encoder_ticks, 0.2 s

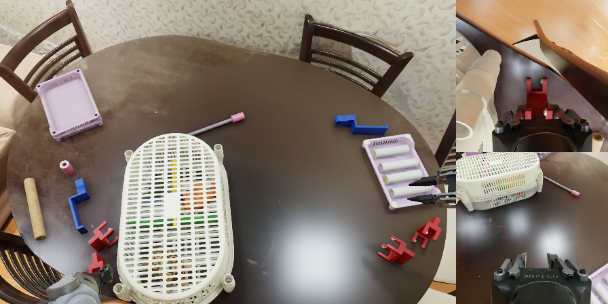R joints 4 -22 -62 85 52 8 -71, 281 -551 263, 42 54 -72, 79 -61 1, 37. L joints -6 -30 95 -120 69 8 55, 401 231 39, 50 0 -87, 0 100 0, 38. Camera 66 -25 1026, 50 -16 -85, -30 -95 0
2099,1795,1348,3015,2638,2143,1238,37,1981,1708,3127,685,2834,2138,2670,38

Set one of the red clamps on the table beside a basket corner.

2097,1785,1323,3017,2641,2159,1256,30,1982,1710,3129,681,2842,2144,2672,57
